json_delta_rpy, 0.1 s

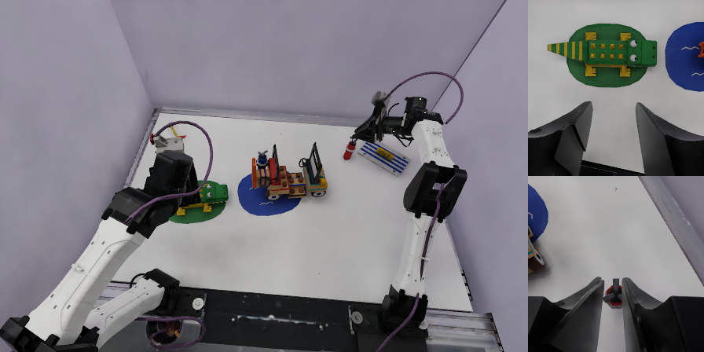R 575 -247 152, 35 86 -38, 92 -39 -2, 18. L 235 271 239, 74 15 -65, 22 -97 4, 50. Camera -135 50 882, 56 2 -83, 7 -100 3

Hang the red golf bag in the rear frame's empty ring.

{"right": {"position": {"x": 0.3, "y": 0.4, "z": -1.8}, "rotation": {"roll": -0.1, "pitch": -0.1, "yaw": 0.1}, "grip": 0.21}}
